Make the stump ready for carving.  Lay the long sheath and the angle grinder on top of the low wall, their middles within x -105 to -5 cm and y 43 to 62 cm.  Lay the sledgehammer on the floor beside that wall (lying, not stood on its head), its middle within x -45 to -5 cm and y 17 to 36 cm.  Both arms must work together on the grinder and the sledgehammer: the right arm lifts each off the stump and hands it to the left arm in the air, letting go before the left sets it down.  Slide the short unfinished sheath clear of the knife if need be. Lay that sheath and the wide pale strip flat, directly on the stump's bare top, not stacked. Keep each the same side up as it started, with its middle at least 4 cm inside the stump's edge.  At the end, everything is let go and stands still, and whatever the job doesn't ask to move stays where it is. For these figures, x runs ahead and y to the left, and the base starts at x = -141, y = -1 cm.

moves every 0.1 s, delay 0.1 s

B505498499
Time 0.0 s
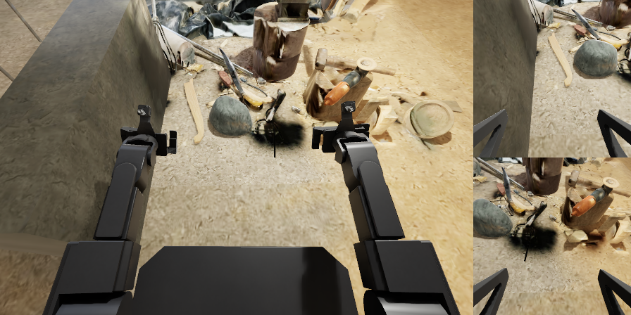C560 R572627352509554584599486498100e577605235 L437631351493556582599513500100e431605235

R502499501 L497499501 B510497500
R502499501 L497498501 B514495500
L498498501 B518494500
L499499501 B519493500
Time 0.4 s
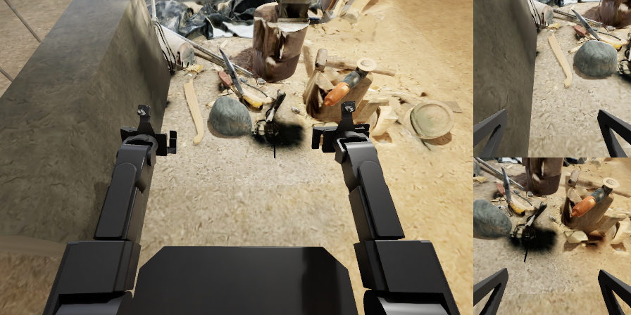C560 R576631352509554584599486498100e582608235 L441635351492556582599513500100e435609234

B520493501
L499499501 B520493501
B520494500
B519494500
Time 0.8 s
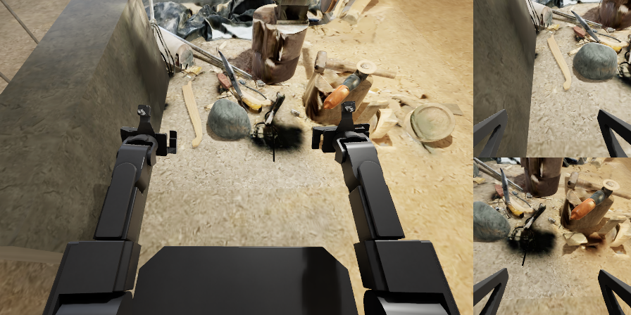C560 R576628353510554584599486498100e581605235 L441632353493556582599513500100e434605236

B519494500
B519493500
B519493500
B520493500
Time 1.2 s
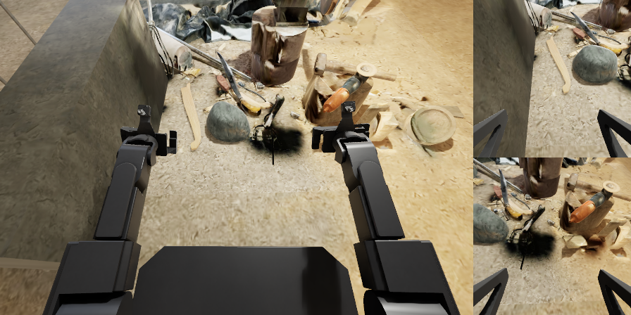C560 R574628352509554584599486498100e580606235 L439632351492556582599513500100e434606234

B520493500
B520494501
B520494501
B519494500
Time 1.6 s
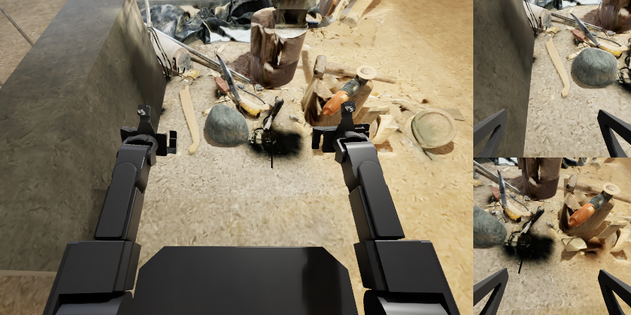C560 R575628353509554584599486498100e581605235 L440631351492556582599513501100e434605234

B519493500
B519493500
B519493500
B520493500
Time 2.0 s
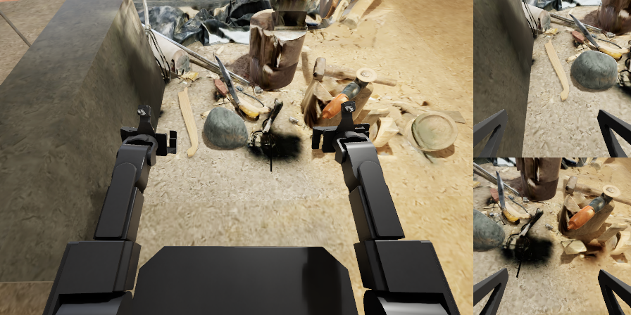C560 R573627352509554584599486499100e579605234 L438631350492556582599513501100e433605233

B520493501
B520493501
B520494500
B519494500
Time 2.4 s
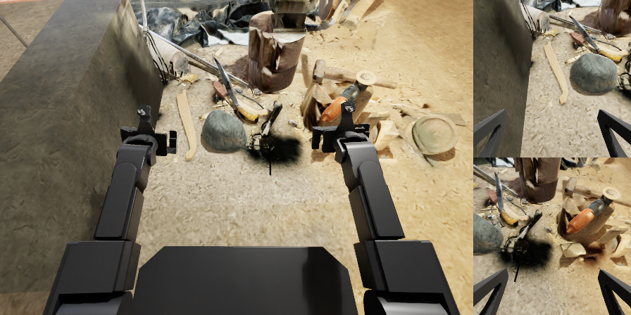C560 R577629355508554584599486500100e585606238 L442633352491556582599513502100e438606235

B519494501
B519493501
B519493500
B520493500
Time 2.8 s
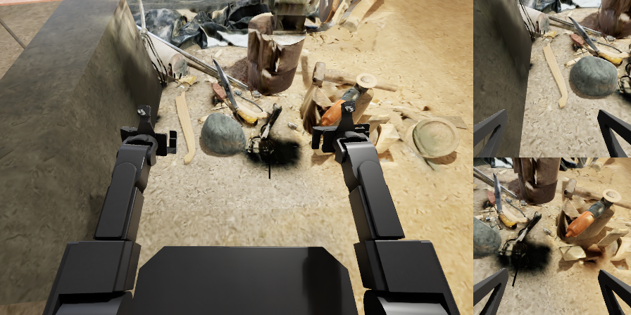C560 R578631353509554584599486498100e584608235 L443635351493556582599513500100e437609234

B520493500
B520494500
B520494500
B519494501
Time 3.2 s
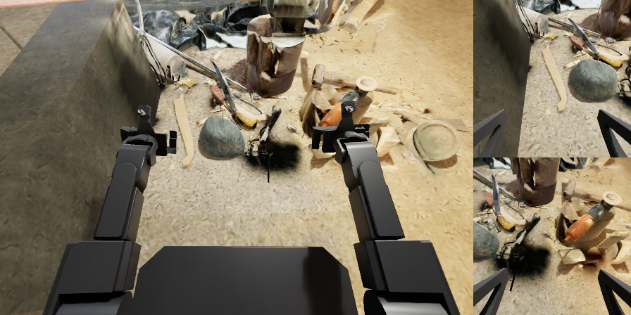C560 R575627351509554584599486498100e581605233 L440631349493556582599513500100e434605232

B519493501
B519493501
B519493500
B520493500
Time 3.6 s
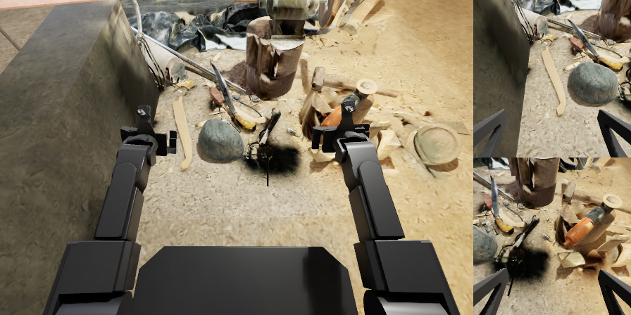C560 R572629353508554584599486499100e579606235 L437633350492556582599513501100e433606233

B520493500
B520493500
B520493501
B519494501
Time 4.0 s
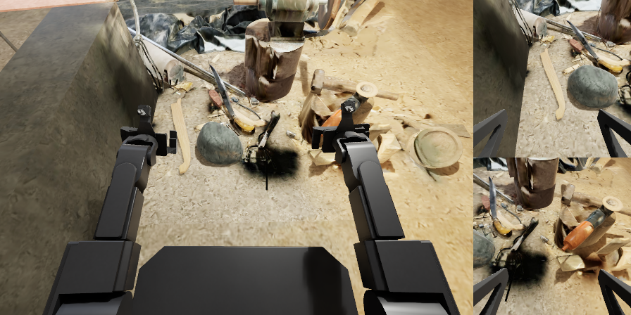C560 R574631353509554584599486498100e580608235 L439635352493556582599513500100e434608235

B519494500
B519494500
B519493501
B520493501
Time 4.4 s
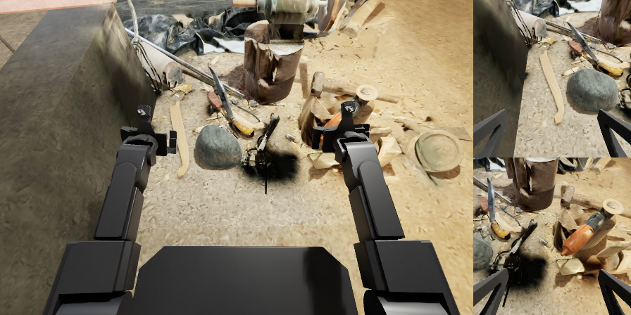C561 R573626350509554584599486498100e579604232 L438630348492556582599513501100e433604231

B520493500
B520493500
B520494501
B519494501
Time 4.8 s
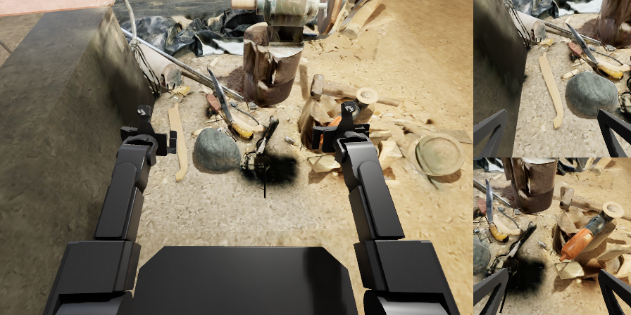C560 R571628355509554584599486499100e577605237 L436632353492556582599513501100e431606236

B519494500
B519493500
B519493500
B520493501
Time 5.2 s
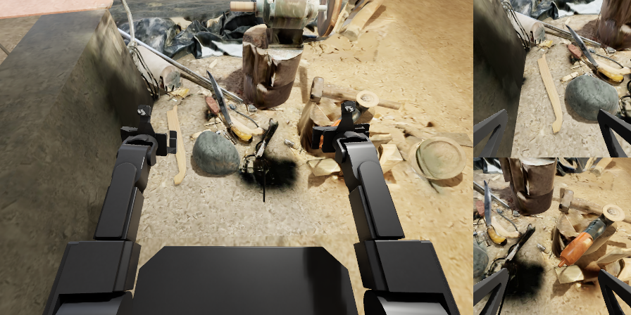C559 R573626354509554584599486498100e579604237 L438630353492556582599513501100e432604235

B520493501
B520493500
B520493500
B519494501
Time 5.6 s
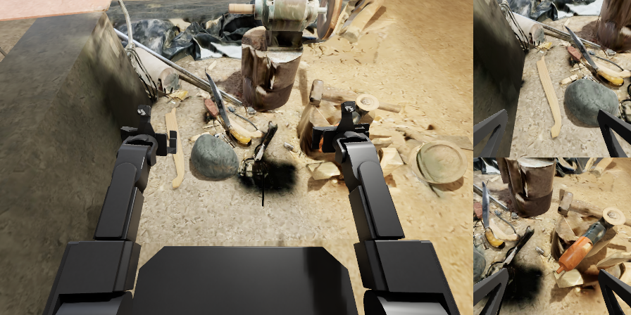C560 R573628352508554584599486499100e580605235 L438632350492556582599513501100e433606233

B519494501
B519494500
B519493500
B520493500
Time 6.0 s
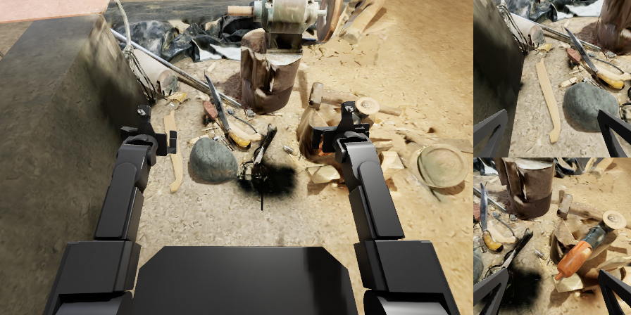C560 R573630352509554584599486498100e578607234 L438634351493556582599513500100e432608234

B520493500
B520493501
B520493501
B519493500
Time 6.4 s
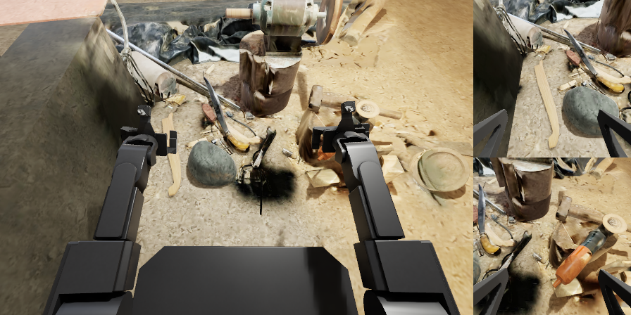C560 R570631352508554584599486499100e577608234 L435635349492556582599513501100e431608232

B519494500
B519494501
B519494501
B520494500
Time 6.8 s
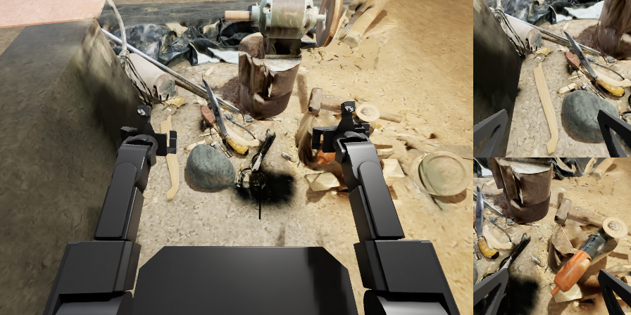C560 R572627354509554584599486498100e578604237 L437631352492556582599513501100e432604235

B520493500
B520493501
B520493501
B519493500
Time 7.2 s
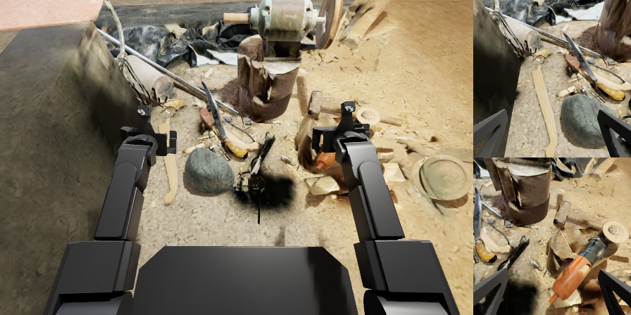C561 R572631350510554584599486497100e576608233 L437635351494556582599513499100e430609234

B519493500
B519493500
B519494500
B520494501
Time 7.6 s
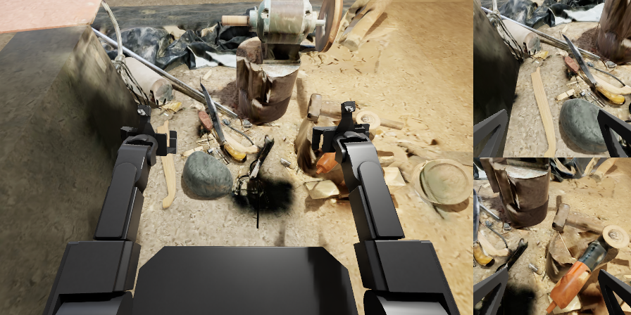C560 R575628354509554584599486498100e581605236 L440632353493556582599513500100e434605236

B520494501
B520493501
B520493500
B519493500
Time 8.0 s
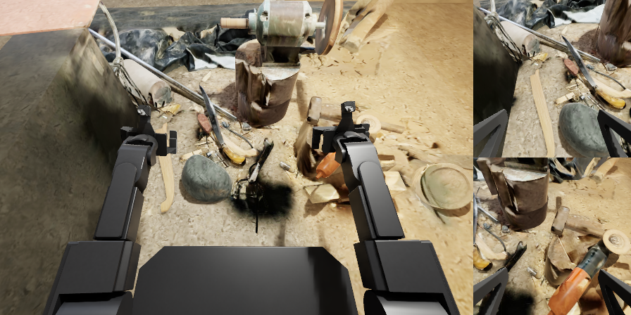C560 R575629350509554584599486498100e581607233 L440633349492556582599513500100e435607232

B519493500
B519493501
B519494501
B520494500
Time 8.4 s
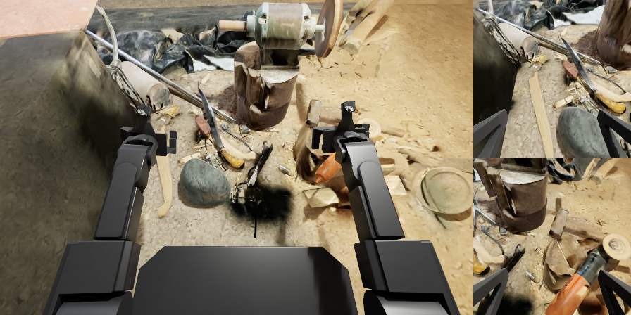C559 R573626353509554584599486498100e578603236 L438630353493556582599513500100e432604236

B520494500
B520493500
B520493500
B519493500
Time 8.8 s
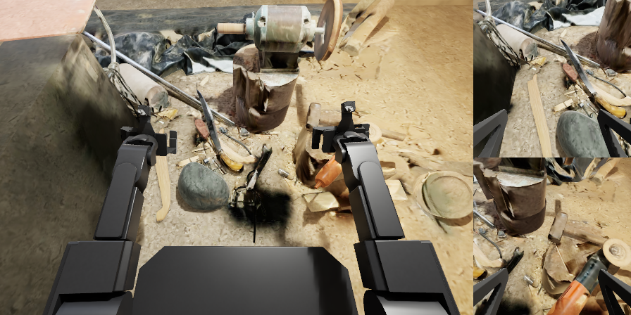C560 R574627352508554584599486499100e581604234 L439631350492556582599513501100e434605232

B519493501
B519493501
B519493501
B520494500
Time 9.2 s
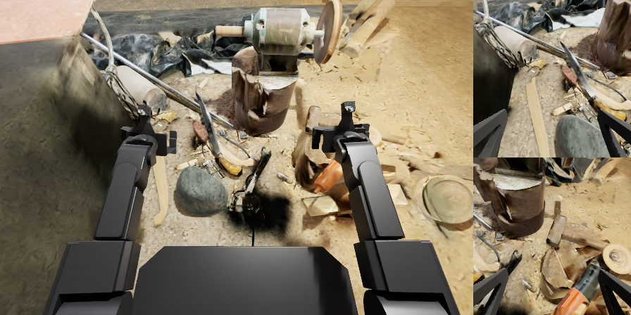C560 R573625355508554584599486499100e580603238 L438629353492556582599513501100e433603236

B520494500
B520494500
B520493501
B519493501
